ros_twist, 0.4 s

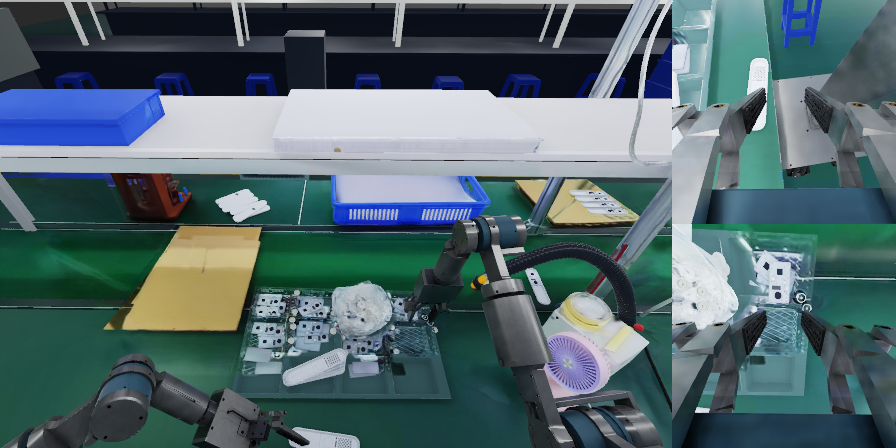R 539 -219 89, 22 0 -98, -1 -100 -1, 46. L 242 71 59, -9 -64 -76, -99 14 1, 52. Base. Camera 49 2 797, 78 0 -63, 0 -100 0

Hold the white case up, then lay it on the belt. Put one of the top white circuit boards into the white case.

right_twist: {linear: {x: 0.000, y: 0.000, z: 0.000}, angular: {x: 0.00, y: 0.00, z: 0.00}}
right_gripper: {position: 0.047}
left_twist: {linear: {x: 0.000, y: 0.000, z: 0.000}, angular: {x: 0.00, y: 0.00, z: 0.00}}
left_gripper: {position: 0.053}
cmd_vel: {linear: {x: 0.048, y: 0.012}, angular: {z: 0.000}}
